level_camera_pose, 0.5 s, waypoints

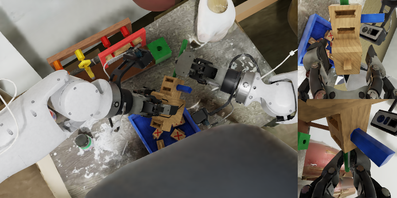R 72 843 268, -92 13 38, -20 -97 -13, 11. L 33 853 168, 74 67 6, 64 -67 -37, 68. Camera 1022, 0 98 21, 100 0 0
R518711317408513538480403487011 L508713292574567506564433463068

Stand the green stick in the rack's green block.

R518710317408513538481403487000 L495706292572568514567436462068
